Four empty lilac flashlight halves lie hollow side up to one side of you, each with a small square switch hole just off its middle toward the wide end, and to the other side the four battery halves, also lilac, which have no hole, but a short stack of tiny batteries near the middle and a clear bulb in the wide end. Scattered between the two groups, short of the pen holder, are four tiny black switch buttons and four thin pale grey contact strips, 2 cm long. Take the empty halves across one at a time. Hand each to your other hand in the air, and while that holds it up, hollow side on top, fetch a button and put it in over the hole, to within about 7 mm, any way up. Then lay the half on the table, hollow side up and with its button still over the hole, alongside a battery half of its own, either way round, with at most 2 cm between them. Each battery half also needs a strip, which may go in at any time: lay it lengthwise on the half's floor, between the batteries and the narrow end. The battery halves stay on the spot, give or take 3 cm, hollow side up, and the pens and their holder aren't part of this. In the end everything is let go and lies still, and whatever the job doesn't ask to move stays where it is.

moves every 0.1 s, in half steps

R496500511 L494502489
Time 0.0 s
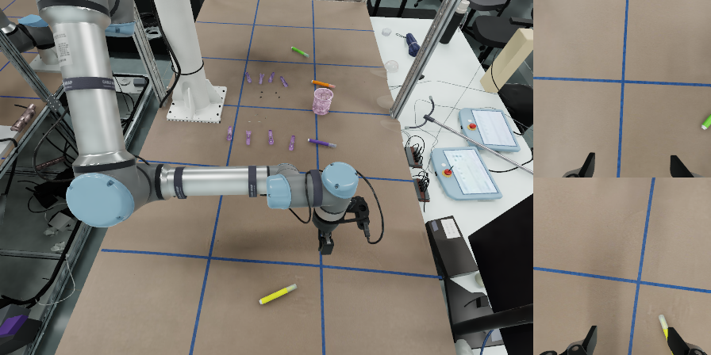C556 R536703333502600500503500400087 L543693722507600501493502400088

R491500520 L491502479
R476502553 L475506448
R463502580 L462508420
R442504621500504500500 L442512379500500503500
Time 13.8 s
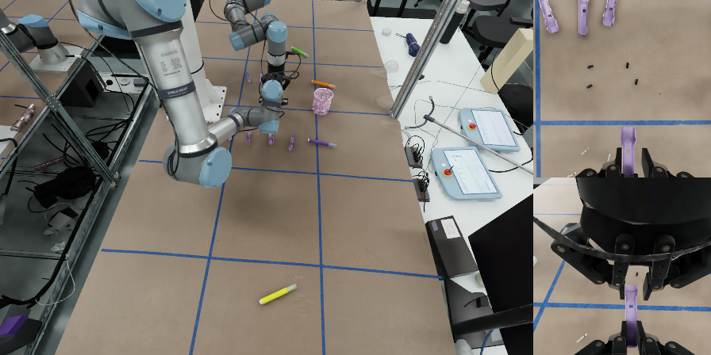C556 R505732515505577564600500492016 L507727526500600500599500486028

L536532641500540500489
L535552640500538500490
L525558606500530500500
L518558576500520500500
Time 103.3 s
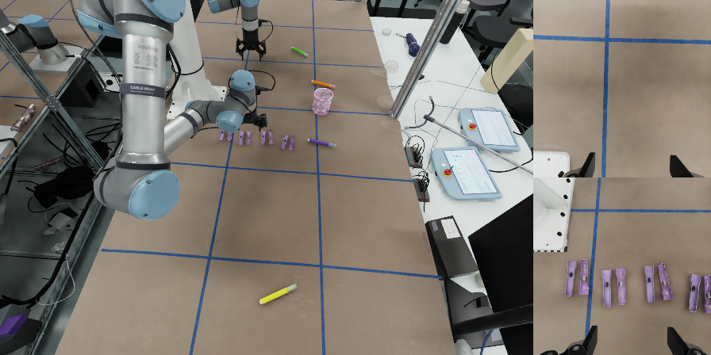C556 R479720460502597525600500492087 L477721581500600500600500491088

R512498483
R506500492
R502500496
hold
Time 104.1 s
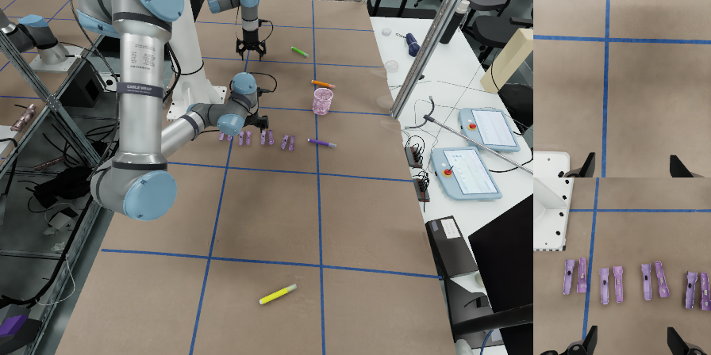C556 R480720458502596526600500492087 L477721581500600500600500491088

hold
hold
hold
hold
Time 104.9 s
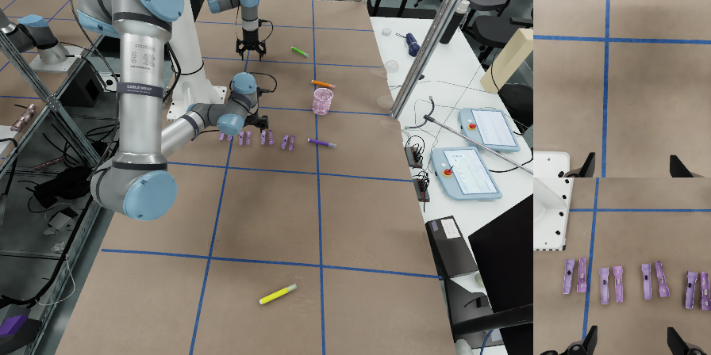C556 R480720458502596526600500492087 L477721581500600500600500491088

done
